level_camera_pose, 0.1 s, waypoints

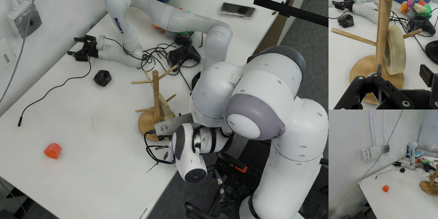R 26 1136 677, -20 46 86, 95 -11 28, 70. Camera 1261, 0 84 54, 100 0 0
R507784419480546586595489528070

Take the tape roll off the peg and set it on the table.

R505788425480547586595489528070
